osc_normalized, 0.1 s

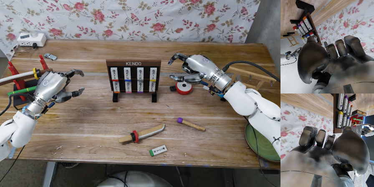R 579 -154 250, 16 90 -41, -87 -6 -48, 39, tips 29 -135 247, 28 -185 247, 29 -143 144, 51 -138 138, 63 -148 117. L 554 200 210, 55 -56 -61, 75 1 67, 39, tips -45 146 230, -45 196 230, -14 157 133, 6 160 130, 24 168 117. Camera 32 -28 877, 57 0 -82, -1 -100 0

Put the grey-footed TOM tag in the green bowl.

[-0.018, 0.014, 0.007, -0.093, -0.053, 0.039, 0.21, 0.000, 0.000, 0.000, 0.000, 0.000, 0.000, 0.000, 0.000, 0.000, 0.000, 0.000, 0.000, 0.000, 0.000, 0.000, -0.023, 0.008, -0.008, 0.099, -0.044, -0.028, 0.20, 0.000, 0.000, 0.000, 0.000, 0.000, 0.000, 0.000, 0.000, 0.000, 0.000, 0.000, 0.000, 0.000, 0.000, 0.000]
